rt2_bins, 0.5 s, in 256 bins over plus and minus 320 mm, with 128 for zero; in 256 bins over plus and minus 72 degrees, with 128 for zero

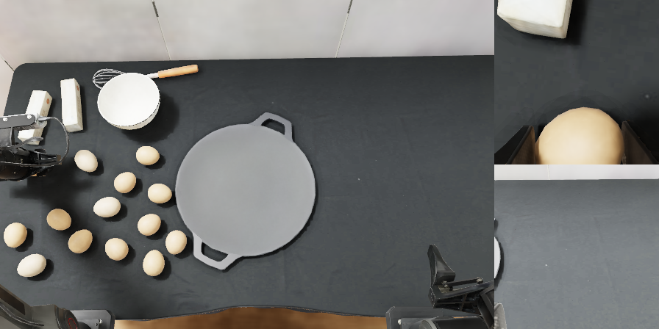R 113 -313 261, 85 1 -53, 4 -100 3, 100. L 351 461 25, 34 4 -94, 11 -99 0, 49. Camera -2 -8 866, 38 2 -92, -1 -100 -2

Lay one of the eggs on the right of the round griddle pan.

0 128 128 128 128 128 128 0 128 122 145 128 127 126 147
